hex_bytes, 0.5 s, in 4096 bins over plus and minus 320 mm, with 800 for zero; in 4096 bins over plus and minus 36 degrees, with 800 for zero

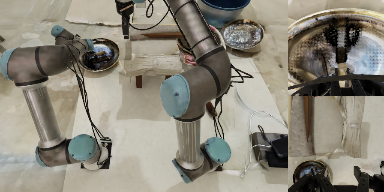R -89 566 688, -4 100 0, 2 0 -100, 69. L -375 934 895, 49 85 19, -36 0 93, 21. Camera 986, -1 87 50, 100 1 0

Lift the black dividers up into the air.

80080080080080080034C7E18007CD7F97FC80A8F9
